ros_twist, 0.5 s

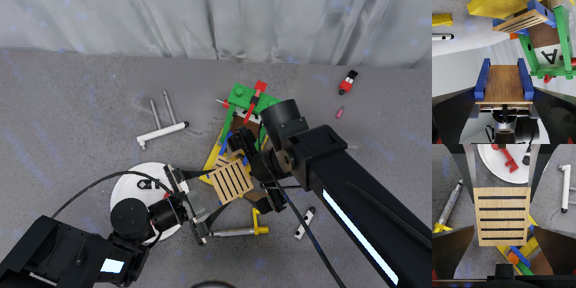R 368 -49 131, 1 46 -89, 89 40 22, 82. L 347 -5 128, 44 -88 -15, 89 41 22, 70. Camera 235 0 768, 31 -1 -95, -2 -100 0

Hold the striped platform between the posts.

right_twist: {linear: {x: -0.001, y: -0.017, z: 0.037}, angular: {x: 0.00, y: 0.00, z: 0.00}}
right_gripper: {position: 0.083}
left_twist: {linear: {x: 0.000, y: 0.000, z: 0.001}, angular: {x: 0.00, y: 0.00, z: 0.00}}
left_gripper: {position: 0.029}
